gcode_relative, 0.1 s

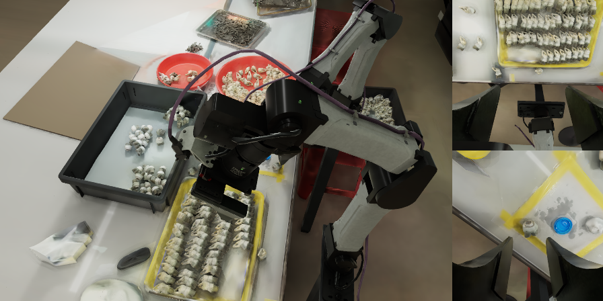R 191 -26 66, 34 30 -89, 67 -74 0, 43. L 271 295 321, 47 1 -88, 1 -100 -1, 87. Camera 191 660 908, 14 -62 -77, -98 -21 -1

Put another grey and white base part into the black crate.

T1 G91 G1 X-0.8 Y-1.4 Z-8.3 A-0.3 B0.5 C-0.3 S42.7
